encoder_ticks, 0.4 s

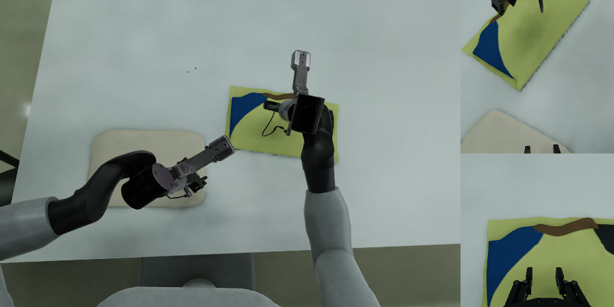R joints 27 15 -10 -87 76 67 -59, 566 -235 95, 54 3 -84, -14 -98 -13, 32. L joints -46 36 71 -116 -73 65 29, 364 -9 92, 35 -38 -86, -86 -49 -13, 32. Camera 139 -12 873, 34 -10 -94, -4 -99 9
2354,2221,1937,1054,2916,2814,1381,32,1520,2458,2855,726,1218,2790,2375,32

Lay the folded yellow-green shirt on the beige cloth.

2196,2458,1998,927,3108,2820,1404,39,1580,2231,2751,932,920,2748,2801,39
